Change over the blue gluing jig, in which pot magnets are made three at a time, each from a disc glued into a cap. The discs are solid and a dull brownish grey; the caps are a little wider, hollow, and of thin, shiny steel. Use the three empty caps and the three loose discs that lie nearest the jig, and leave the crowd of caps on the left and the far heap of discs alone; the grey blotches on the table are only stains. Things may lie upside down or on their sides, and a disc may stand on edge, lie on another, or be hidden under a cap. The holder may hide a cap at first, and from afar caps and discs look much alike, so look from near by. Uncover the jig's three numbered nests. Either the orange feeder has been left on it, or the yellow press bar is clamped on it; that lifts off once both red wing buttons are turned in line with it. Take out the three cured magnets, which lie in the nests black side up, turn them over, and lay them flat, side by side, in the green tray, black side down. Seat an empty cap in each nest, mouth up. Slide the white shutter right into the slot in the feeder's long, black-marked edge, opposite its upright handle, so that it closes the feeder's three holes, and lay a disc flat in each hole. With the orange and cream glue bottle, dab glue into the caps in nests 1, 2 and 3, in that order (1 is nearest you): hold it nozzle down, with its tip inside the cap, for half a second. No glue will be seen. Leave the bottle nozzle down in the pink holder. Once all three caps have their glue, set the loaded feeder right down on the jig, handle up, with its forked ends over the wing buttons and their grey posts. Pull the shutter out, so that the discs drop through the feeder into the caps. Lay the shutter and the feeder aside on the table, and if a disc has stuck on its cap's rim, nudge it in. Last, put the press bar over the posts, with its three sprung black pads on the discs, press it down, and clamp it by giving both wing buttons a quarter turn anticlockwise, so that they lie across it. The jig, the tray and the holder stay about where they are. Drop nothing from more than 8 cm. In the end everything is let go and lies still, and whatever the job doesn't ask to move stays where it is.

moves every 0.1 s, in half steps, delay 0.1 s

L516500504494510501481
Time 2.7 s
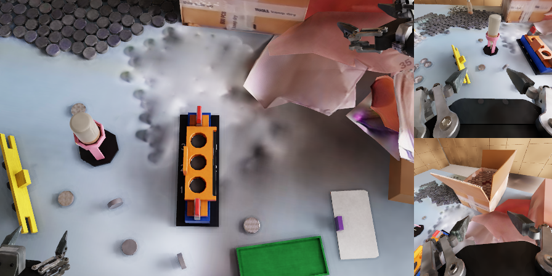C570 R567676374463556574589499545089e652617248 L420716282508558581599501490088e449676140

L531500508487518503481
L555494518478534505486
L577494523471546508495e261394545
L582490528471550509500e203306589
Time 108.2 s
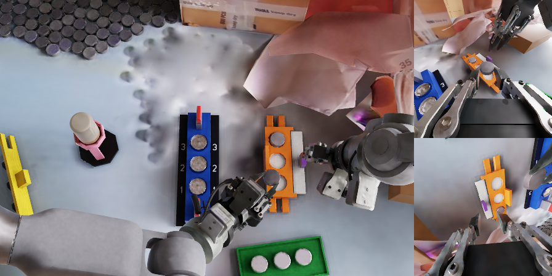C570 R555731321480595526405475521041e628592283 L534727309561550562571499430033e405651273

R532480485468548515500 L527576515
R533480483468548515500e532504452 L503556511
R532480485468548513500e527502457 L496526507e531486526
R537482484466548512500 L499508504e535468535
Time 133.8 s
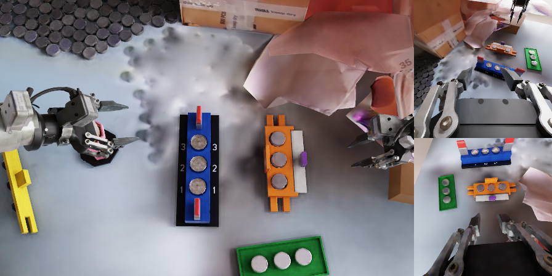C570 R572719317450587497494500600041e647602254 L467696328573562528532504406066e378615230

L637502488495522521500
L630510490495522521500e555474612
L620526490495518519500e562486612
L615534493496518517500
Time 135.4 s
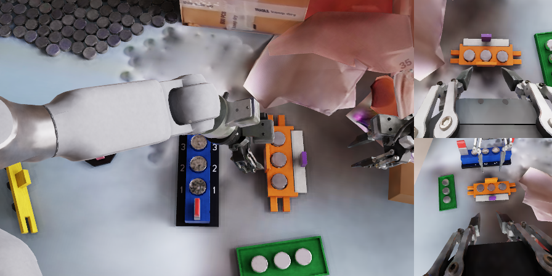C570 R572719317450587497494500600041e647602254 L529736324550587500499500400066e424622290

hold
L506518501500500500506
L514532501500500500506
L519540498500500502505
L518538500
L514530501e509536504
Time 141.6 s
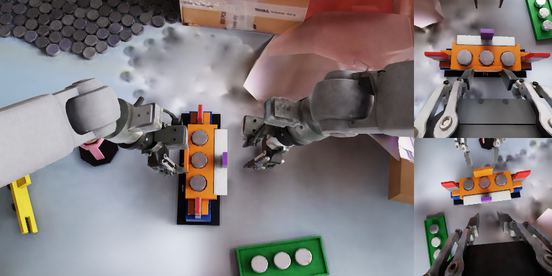C570 R517728320458591500501501600045e616600299 L487735321551586498497500400057e398617270

L494506499
L494506499
L494506499
L494504499
L496504499
L496504499
L496504499
L496504499
L496502499
L496502499
L496502499
L496502499
L496502499
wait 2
R477510501 L496502499500500502514
R452520501500502500500 L496502499500500502507
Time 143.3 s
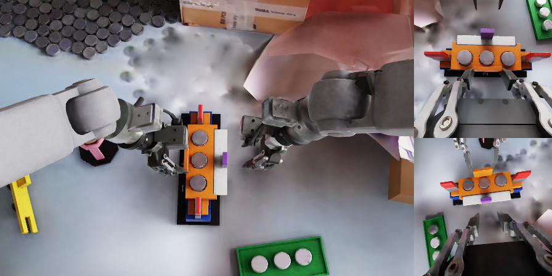C570 R515729321458591501502500600045e613600301 L487735321550586498497500400057e398618270

R451530498
R462536497e446512534 L509494498
R476536498e457508527 L509494498
R488534497 L508494500
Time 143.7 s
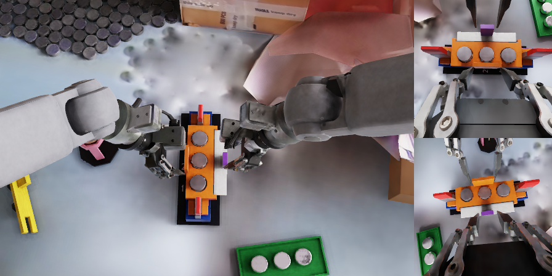C570 R506734321457590501502500600045e605603307 L485736321549587498497500400063e398618270

R499522498 L508494500
R502508499 L508494500
L508494500
L508494500
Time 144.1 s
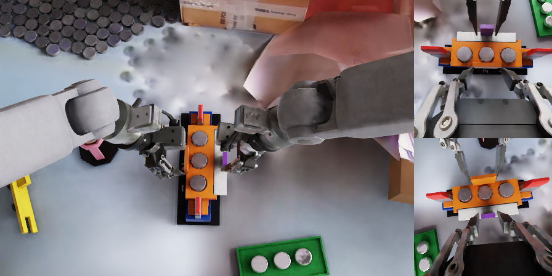C570 R506737321458591501502500600045e602604309 L485736321549587498497499400063e398617270

L508494500
L506496499
L502498499
hold
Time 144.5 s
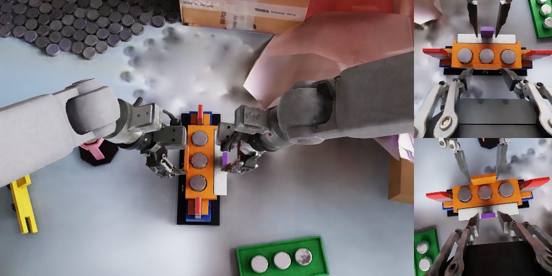C570 R506737321458591500502500600045e602604309 L486736321549587498497500400063e398617270

hold
hold
R500500500500500500460 L500500498500500498460
R500500500500500500460 L500500500500500498460
R500500500500500500465 L500502498498500500460
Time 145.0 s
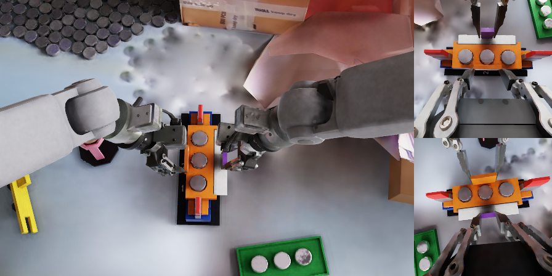C570 R506737321458591500502500600030e602604309 L486735321550587499497500400056e398617270

R500500500500500500471 L500502498498500500460
R500500500500500500471 L499502498500500500460
R500500500500500500471
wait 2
R515500499
R529500499
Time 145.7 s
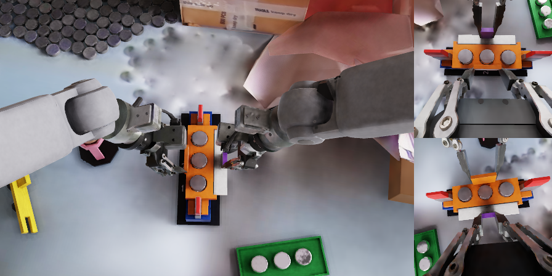C570 R507737321458591500502500600030e603604308 L486736321550587499497500400056e398617270

R544500498
R550500498
R552498498
R550498498
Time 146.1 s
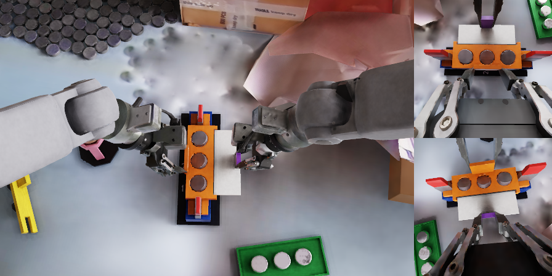C570 R516737321458591500501500600030e610603304 L486736321550586499497500400056e397618270

R550498498
R550498498
R544496498
R535492500
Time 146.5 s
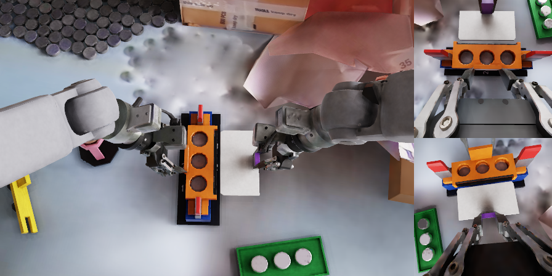C570 R526737320458591500502500600030e616602299 L486736321550586499497500400056e397618270

R516494500
R504496499
hold
hold
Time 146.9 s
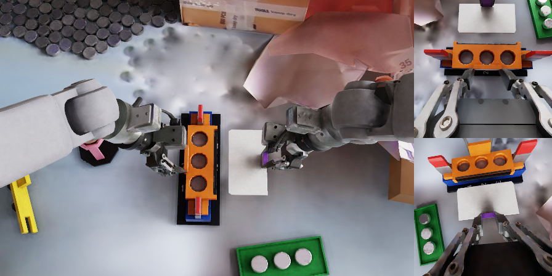C570 R528736320458591500502500600030e619601297 L486736321550586499497500400056e397617269

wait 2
R516516492 L500492500
R535532484 L500486500
R533554481 L500474500
R520568486 L502464500
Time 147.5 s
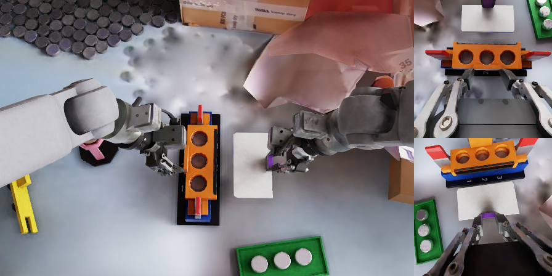C570 R532741318457590501502500600030e620603297 L486734321550587499497500400056e397616269

R512554493 L502452500
R505536495 L502446500
R500516500 L502432500
R498506500 L505420505
